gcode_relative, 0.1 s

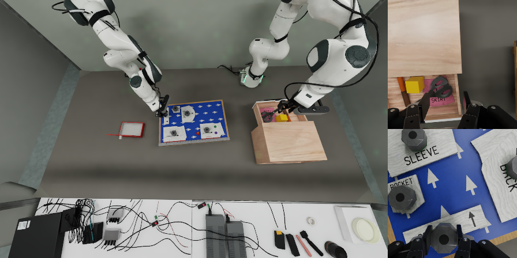R 395 -219 170, 5 20 -98, 97 -25 0, 39. L 502 504 397, 0 0 -100, 0 -100 0, 53. Camera 833 38 1054, -33 -4 -94, 0 100 -4

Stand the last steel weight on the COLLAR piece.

T1 G91 G1 X0.1 Y0.0 Z-0.3 A0.0 B0.0 C0.0 S0.0
T2 G91 G1 X0.0 Y0.0 Z0.0 A0.0 B0.0 C0.0 S52.1
